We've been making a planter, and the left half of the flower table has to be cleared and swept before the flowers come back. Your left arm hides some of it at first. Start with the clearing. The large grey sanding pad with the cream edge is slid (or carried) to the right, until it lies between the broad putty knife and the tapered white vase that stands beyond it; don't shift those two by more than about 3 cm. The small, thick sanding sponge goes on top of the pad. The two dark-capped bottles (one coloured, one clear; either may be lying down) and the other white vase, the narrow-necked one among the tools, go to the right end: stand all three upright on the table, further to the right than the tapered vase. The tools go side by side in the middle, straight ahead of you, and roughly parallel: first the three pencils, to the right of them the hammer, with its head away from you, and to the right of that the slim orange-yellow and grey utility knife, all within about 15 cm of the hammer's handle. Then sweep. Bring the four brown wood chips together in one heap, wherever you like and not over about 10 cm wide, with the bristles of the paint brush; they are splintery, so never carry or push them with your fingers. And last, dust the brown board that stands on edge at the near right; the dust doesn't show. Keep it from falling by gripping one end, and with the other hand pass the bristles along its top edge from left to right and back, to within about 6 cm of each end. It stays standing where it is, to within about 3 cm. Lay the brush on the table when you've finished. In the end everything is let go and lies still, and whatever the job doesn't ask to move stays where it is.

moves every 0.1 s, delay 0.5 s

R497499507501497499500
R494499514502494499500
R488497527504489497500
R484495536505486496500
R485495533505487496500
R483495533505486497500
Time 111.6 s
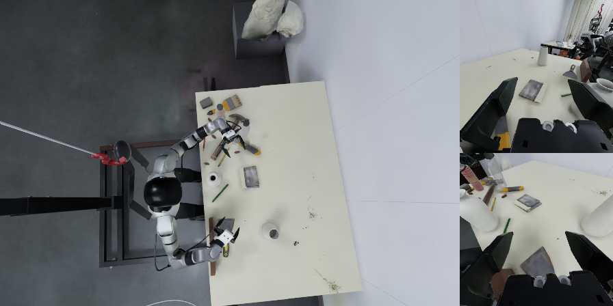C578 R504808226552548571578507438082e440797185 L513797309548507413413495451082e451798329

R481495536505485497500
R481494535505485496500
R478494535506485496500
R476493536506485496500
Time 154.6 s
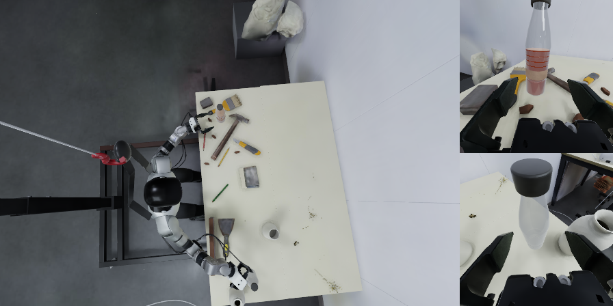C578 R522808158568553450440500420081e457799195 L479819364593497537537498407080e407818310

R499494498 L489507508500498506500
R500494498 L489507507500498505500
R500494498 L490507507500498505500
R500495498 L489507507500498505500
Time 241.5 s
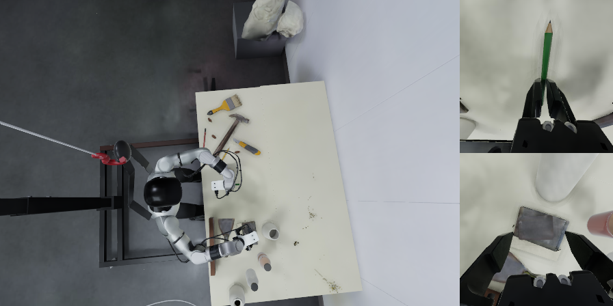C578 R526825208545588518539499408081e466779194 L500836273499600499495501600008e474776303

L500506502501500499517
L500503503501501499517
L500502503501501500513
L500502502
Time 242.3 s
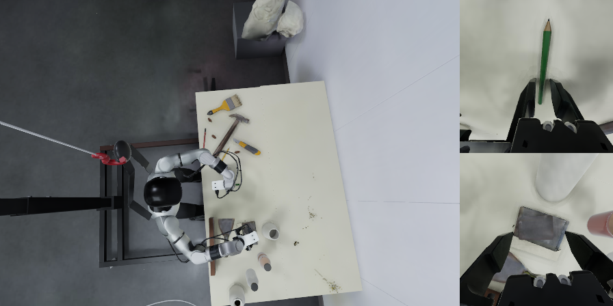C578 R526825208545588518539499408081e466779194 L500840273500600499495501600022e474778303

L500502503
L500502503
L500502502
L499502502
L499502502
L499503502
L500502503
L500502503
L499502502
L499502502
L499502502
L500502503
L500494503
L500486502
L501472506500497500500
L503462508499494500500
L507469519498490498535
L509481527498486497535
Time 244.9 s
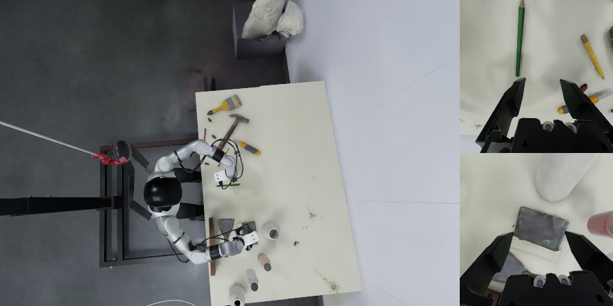C578 R526825208545588518539499408081e466779194 L505826288505600499474502597056e470770314

L503502540501487494500
L502502540501487495500
L501501538501487494500
L500501540501487494500
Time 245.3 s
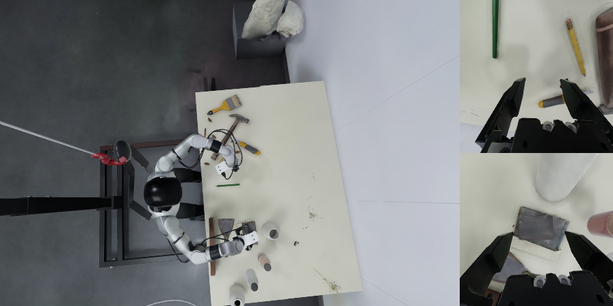C578 R526825208545588518539499408081e466779194 L508826301510599500459505591056e466769321

L499501541501487494500
L497502539501488494500
L496501542502486494500
L496500540502487494500
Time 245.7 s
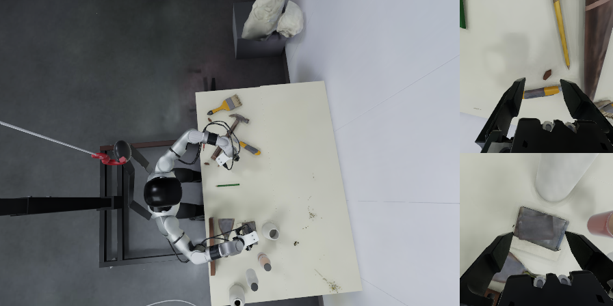C578 R526825208545588518539499408081e466779194 L509826316518598502444508582056e461769328

L495500536502488494500
L494500534502489494500e486505509
L494501529502491495500e488505507
L498498521501493495500
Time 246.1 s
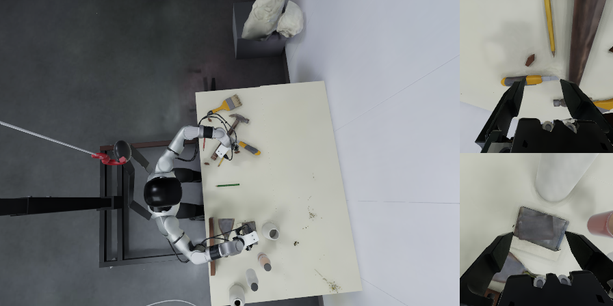C578 R526825208545588518539499408081e466779194 L508826328524597506433512573056e456769331

L501495517501494495500
L498498517501494497500
L498500515501495498500
L497500513501496498500
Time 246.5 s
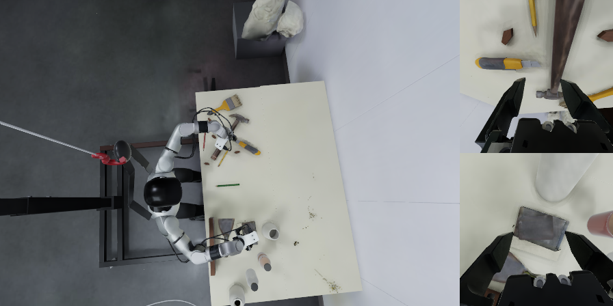C578 R526825208545588518539499408081e466779194 L505827342529595512423515562056e451769335

L497500513501496498500
L497500512501497498500
L498500510501497499500
L497500510501497499500
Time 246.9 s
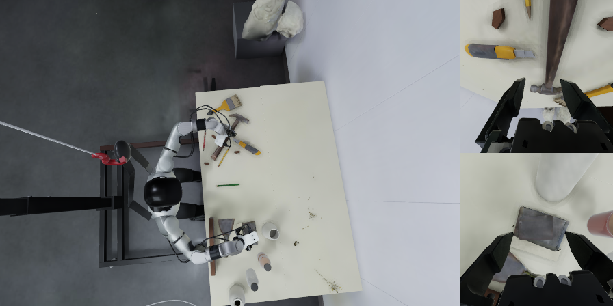C578 R526825208545588518539499408081e466779194 L506826346532594514421519558056e449770336

L497501508
L498501505
L499501504
L498501504
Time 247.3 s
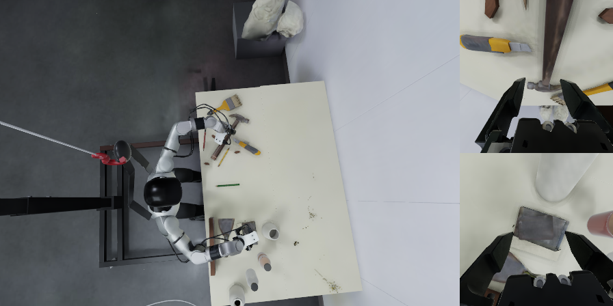C578 R526825208545588518539499408081e466779194 L505825350534593516419520556056e448770337

L498501504
L499501503
L498501503
L498501503
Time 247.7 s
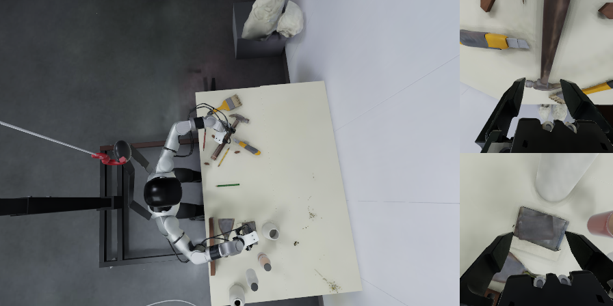C578 R526825208545588518539499408081e466779194 L505825351535592516419521555056e447770337

L498501503
L499501503
L499501502
L499501503
L498501502
L498501502
L499501502
L499501503
L499501503
L500510504
L501518505
L502527507
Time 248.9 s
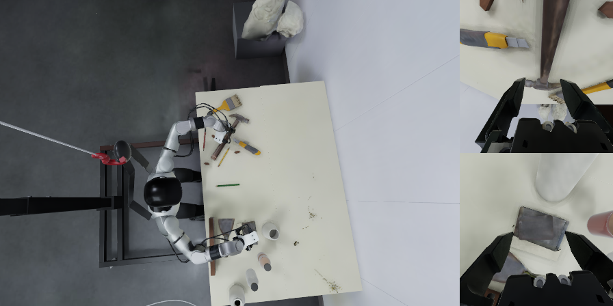C578 R526825208545588518539499408081e466779194 L505825351535592516419521555056e447770337

L501530509
L501527509502498501500
L500523509502498500500
L500517509502498500500
L498513508
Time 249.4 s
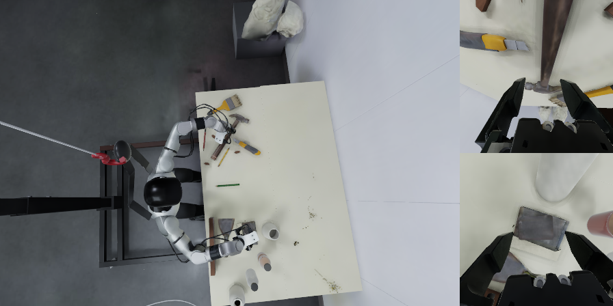C578 R526825208545588518539499408081e466779194 L506829351535592515419521555056e449771336

L498508506502499501460
L495508504501499502460
L495506503501500502460
L497504501500500501475
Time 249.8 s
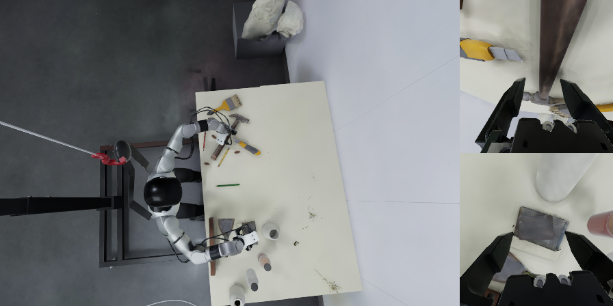C578 R526825208545588518539499408081e466779194 L507838352535592516419522554056e452776335

L497505501500500502475
L497504501500500501475
L496499502
L496495501
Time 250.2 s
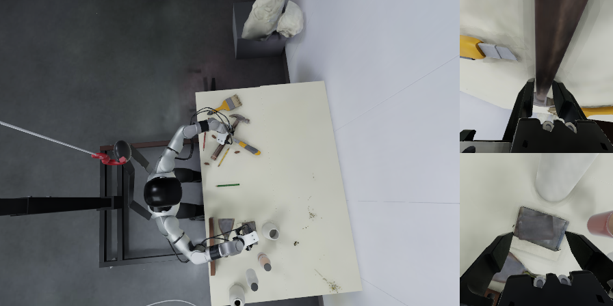C578 R526825208545588518539499408081e466779194 L507839353535592517418521554026e453777334

L496485501
L498474502
L502465502
L505462501
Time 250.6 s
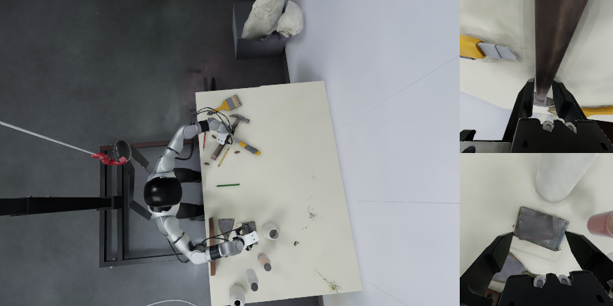C578 R526825208545588518539499408081e466779194 L507839353535592517418521554026e453777334

L504474500
L503486500
L502494501
L503494501
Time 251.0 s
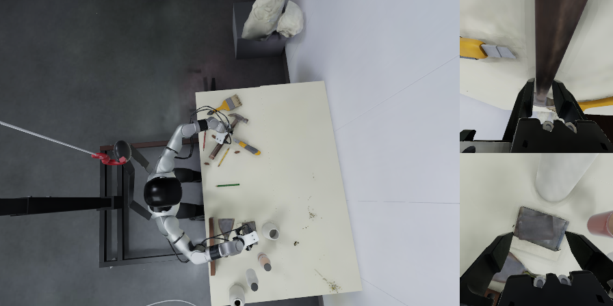C578 R526825208545588518539499408081e466779194 L505835353532593518418518555026e451775335

L504494501
L504493502499498497490
L504493502499498497490
L504494502499498497490
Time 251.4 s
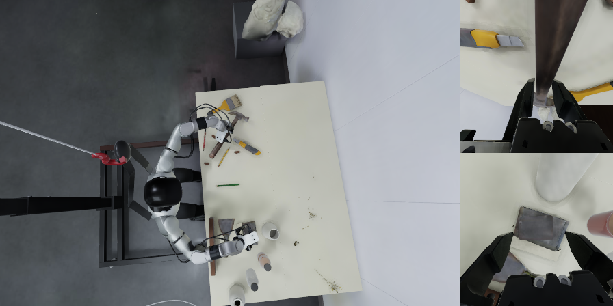C578 R526825208545588518539499408081e466779194 L505829353532593518418518555026e450772335

L504494502
L504494502499499497490
L504494502500499497490
L504494501500499497490
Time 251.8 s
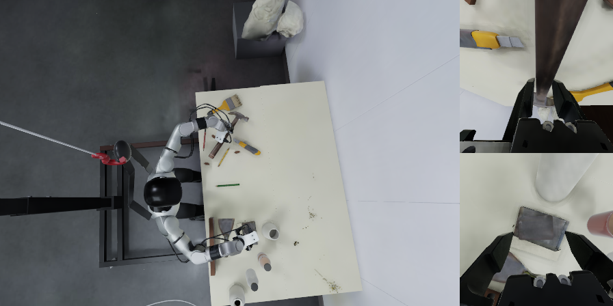C578 R526825208545588518539499408081e466779194 L505829353532593518419518555026e450772336

L504494501500498497490
L504493503500498497490
L504493504500498498490
L504494503499498498490
L504493503499498497490
L504493502499498497490
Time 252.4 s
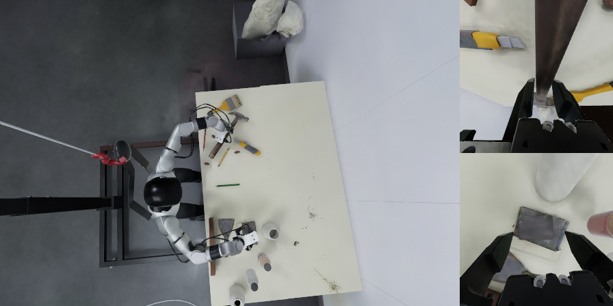C578 R526825208545588518539499408081e466779194 L505829352532593517419518556026e450772336

L504493501499499497490
L509493493499501497490
L514493485499504497490
L520493473498508497490
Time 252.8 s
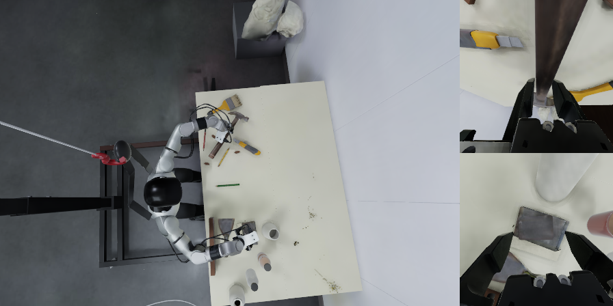C578 R526825208545588518539499408081e466779194 L505829353531593518418517555026e451772335

L523492466498510497490
L523491465499510497490
L522491465499510497490
L521490465499510497490
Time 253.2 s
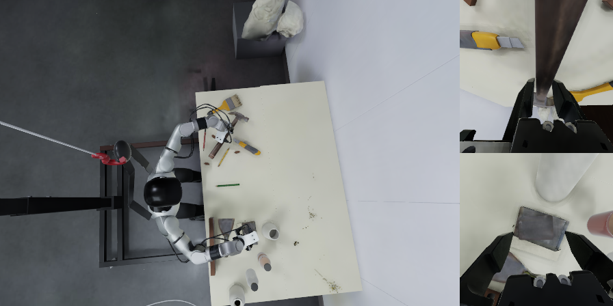C578 R526825208545588518539499408081e466779194 L506829352531593517419517556026e451772335

L521490464499511497490
L516490476500507497490
L515490474500508497490
L515489471500508497490
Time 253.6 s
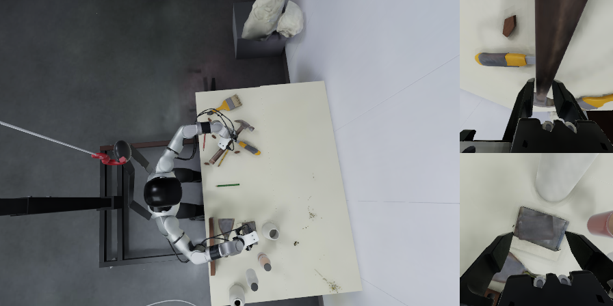C578 R526825208545588518539499408081e466779194 L512828340533594511427518566026e455772333

L518488461499511497490
L515489472499508497490
L513489473499507497490
L512489471499507497490
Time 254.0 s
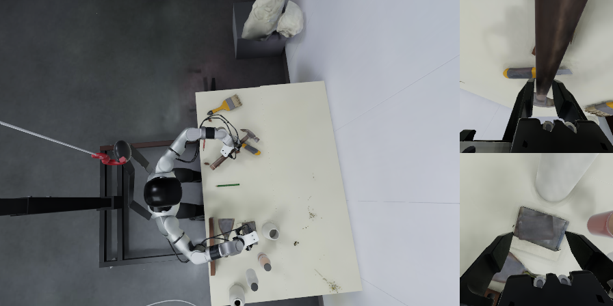C578 R526825208545588518539499408081e466779194 L517828328534594506436518575026e460772328

L514488461499510496490
L512488470499507496490
L510489471499507496490
L509489467499508496490
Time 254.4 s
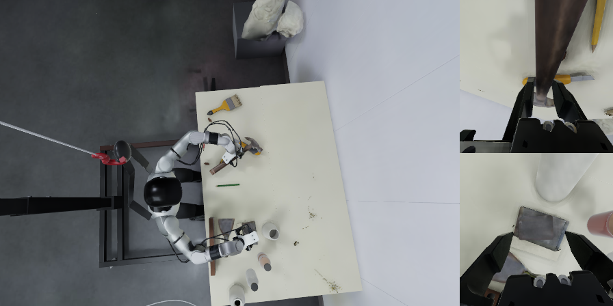C578 R526825208545588518539499408081e466779194 L520828317534594502446518582026e464772325

L510488458499511496490
L509488469499508496490
L507489470499507497490e507502487
L507490468499507497490
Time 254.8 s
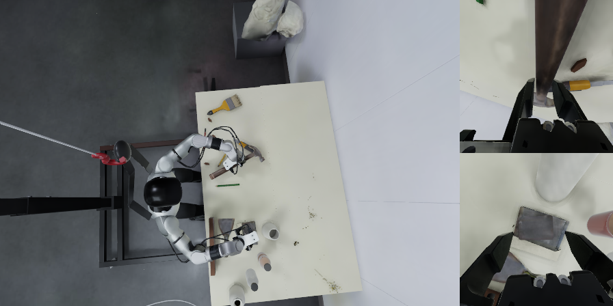C578 R526825208545588518539499408081e466779194 L522827306534594498454519587026e467773321

L506491458498510497490
L506490471499507496490
L505491474499507496490
L504493468499508496490
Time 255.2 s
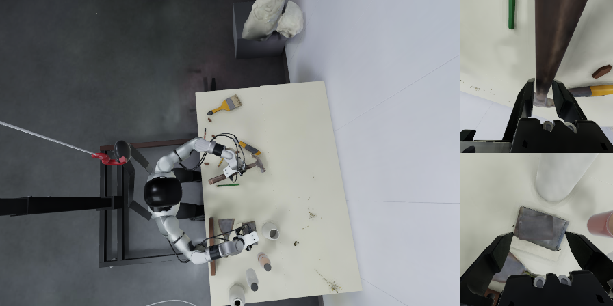C578 R526825208545588518539499408081e466779194 L522827294534594493465519592026e470773316

L502494461499510496490
L501498462499510496490
L502501468500509496490
L503501476500507496490
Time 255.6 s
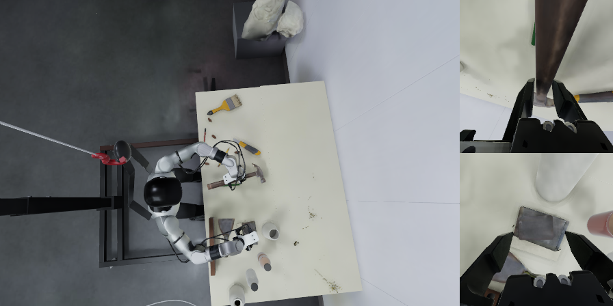C578 R526825208545588518539499408081e466779194 L522827282533594490475519595026e472775309

L504505484500505496490
L504507490501503496490
L504509490500503497490
L504503494500501497490
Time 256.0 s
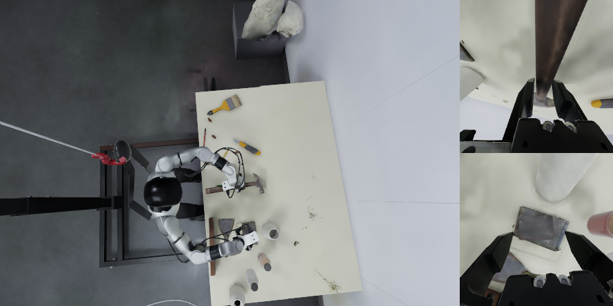C578 R526825208545588518539499408081e466779194 L520829269532594485487520597026e474776304

L505503498
L505503500
L506504500
L505503497
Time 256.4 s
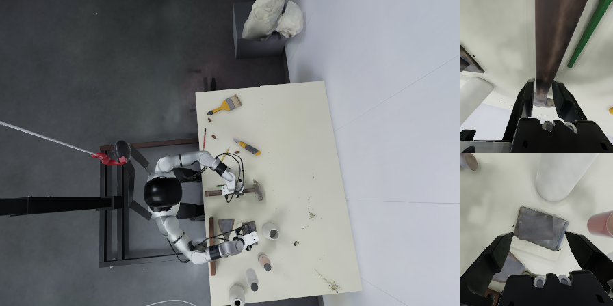C578 R526825208545588518539499408081e466779194 L519834263532593483495520598026e474778300

L505501499
L505501500
L505502499
L504502500
